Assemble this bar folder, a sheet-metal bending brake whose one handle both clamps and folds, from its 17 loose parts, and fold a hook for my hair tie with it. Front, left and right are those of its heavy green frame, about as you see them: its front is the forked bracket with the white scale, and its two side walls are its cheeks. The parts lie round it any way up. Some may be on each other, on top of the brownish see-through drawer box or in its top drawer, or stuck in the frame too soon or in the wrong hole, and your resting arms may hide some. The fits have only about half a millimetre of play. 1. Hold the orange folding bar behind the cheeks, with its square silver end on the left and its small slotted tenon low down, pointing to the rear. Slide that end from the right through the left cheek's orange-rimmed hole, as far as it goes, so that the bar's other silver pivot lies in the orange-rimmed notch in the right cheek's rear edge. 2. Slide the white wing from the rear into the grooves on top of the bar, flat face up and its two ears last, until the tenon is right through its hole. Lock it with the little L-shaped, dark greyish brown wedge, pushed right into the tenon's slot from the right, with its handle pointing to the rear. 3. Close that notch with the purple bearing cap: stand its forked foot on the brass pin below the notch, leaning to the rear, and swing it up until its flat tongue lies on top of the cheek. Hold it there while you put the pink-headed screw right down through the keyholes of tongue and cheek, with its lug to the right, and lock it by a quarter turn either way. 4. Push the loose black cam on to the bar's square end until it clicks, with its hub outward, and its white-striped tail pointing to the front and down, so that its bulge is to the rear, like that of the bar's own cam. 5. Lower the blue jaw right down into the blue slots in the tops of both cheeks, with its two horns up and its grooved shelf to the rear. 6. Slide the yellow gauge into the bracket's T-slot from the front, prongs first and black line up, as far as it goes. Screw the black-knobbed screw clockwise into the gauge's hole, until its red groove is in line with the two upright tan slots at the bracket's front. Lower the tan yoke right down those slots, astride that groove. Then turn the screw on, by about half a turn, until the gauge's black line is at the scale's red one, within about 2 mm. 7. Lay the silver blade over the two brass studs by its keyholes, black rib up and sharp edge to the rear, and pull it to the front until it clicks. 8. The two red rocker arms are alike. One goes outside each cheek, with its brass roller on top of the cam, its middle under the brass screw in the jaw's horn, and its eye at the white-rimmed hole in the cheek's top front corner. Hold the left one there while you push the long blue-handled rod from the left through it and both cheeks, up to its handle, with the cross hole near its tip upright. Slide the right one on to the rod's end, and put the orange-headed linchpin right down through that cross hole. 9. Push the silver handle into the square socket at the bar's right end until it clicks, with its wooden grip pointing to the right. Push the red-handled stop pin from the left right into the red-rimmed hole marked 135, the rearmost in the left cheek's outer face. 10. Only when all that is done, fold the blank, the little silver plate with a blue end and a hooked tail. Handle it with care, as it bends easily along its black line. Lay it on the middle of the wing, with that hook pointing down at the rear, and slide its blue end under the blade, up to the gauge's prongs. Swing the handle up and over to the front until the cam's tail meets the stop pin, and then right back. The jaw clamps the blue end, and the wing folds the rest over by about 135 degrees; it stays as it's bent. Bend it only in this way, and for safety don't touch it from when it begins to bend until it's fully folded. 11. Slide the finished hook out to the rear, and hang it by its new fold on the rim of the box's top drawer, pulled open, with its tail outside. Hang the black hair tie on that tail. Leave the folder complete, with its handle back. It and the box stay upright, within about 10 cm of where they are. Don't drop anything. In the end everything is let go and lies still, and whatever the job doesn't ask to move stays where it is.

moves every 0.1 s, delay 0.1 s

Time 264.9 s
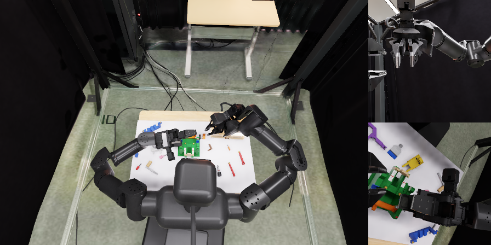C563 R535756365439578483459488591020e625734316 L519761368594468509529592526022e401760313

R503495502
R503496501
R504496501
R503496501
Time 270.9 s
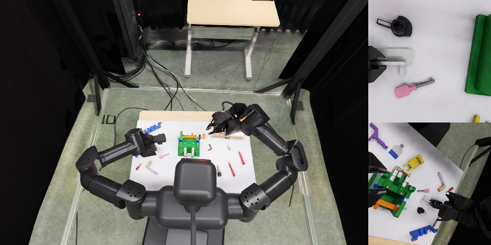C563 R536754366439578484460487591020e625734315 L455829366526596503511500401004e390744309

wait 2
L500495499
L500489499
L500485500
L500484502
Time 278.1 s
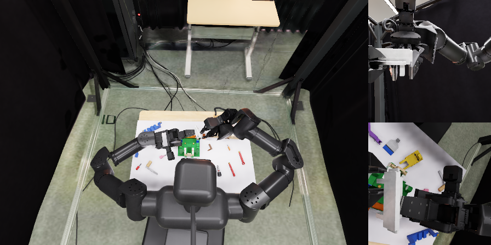C563 R528764364440578485460487590020e623738317 L519761369594468509529592526005e401760314

hold
R499500500500500500480
R500500500500500500480
R500500500500500500488
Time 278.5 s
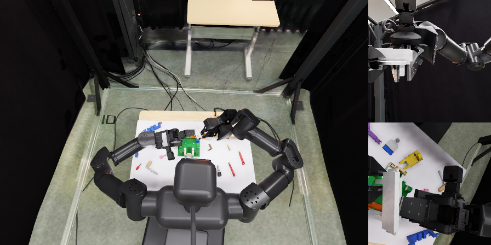C563 R527765364440578485460487590006e622738317 L519761369594468509529592526005e401760314

R500500500500500500494
R500500500500500500494
R500500500500500500494
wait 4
L500500500500500500514
L500500500500500500511
L500500500500500500509
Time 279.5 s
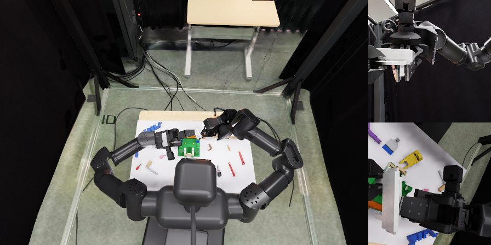C563 R527765364440578485460487590006e622738317 L519761369594468509529592526010e401760314

hold
hold
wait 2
L494502500
L489504499
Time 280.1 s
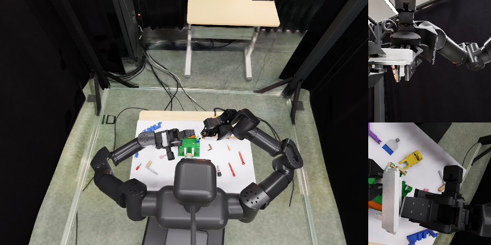C563 R527765364440578485460487590006e622738317 L518761369594467509529592526015e401759314

L486506499
L492504499
L493504499
L491504498
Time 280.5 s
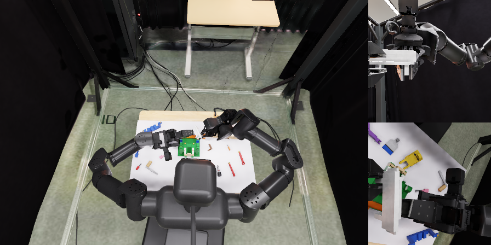C563 R527765364440578485460487590006e622738317 L514762368594467509530592526015e399758312

L489505498
L491504499
L494503499
L488490498
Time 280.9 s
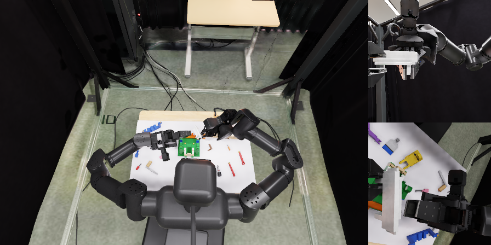C563 R527765364440578485460487590006e622738317 L511763368594467509529592526015e397757310

L480477497
L486480499
L497492499
L501500498
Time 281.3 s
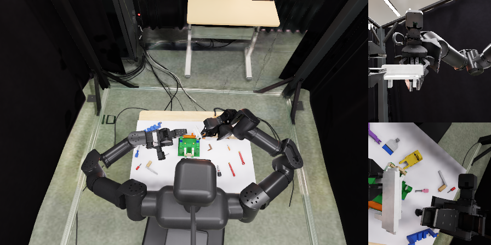C563 R527765364440578485460487590006e622738317 L505757368594467509529592526015e394753308

hold
L501504500501501503500e501499502
L501516505505503511500e504496509
L497532515509505521500e507492517
L488545526511506529500e510487524
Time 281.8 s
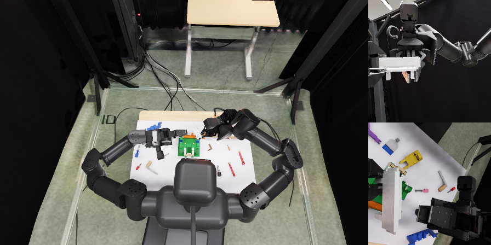C563 R527765364440578485460487590006e622738317 L506762369597478504520593530015e395752311

L476551537511504534500e512482527
L464550544509501536500e512478526
L456541545507499534500e512478523
L457529538505498528500e510481518
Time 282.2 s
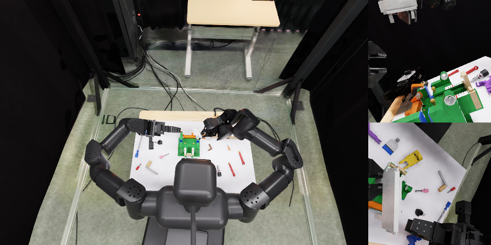C563 R527765364440578485460487590006e622738317 L493785385595531499472585544015e400745321

L470515525503498518500e506487511
L487505510501499507500e503494505
L497501502
hold
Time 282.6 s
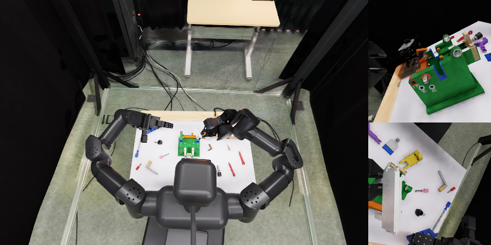C563 R527765364440578485460487590006e622738317 L485789391589545502459579546015e402741324

hold
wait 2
R498501502501499500494e499499502
R493505508505496498494e494496507
R487511516511493495494e488491514
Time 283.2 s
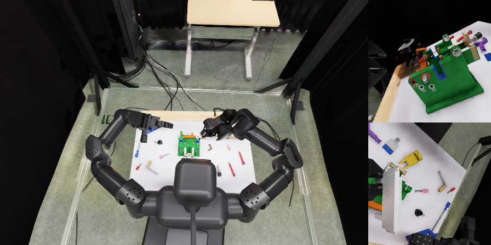C563 R527765365440579485458485590006e622737318 L485789391589545502459579546015e402741324

R481516520516489491494e483485520
R480521523519486488494e478479523
R482523525521483485494e476474524
R490526526522481482494e474470522
